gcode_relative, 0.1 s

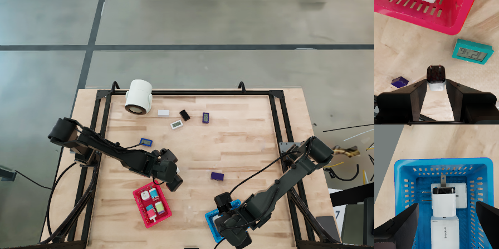R -269 -124 89, -13 31 -94, 92 38 0, 53. L -64 79 69, 16 -48 -86, 76 62 -20, 28. Camera -292 21 1027, 43 0 -91, 0 -100 0

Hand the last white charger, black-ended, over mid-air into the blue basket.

T1 G91 G1 X0.0 Y0.0 Z0.0 A0.0 B0.0 C0.0 S53.5
T2 G91 G1 X3.3 Y-2.8 Z9.3 A-4.0 B5.9 C0.7 S0.0
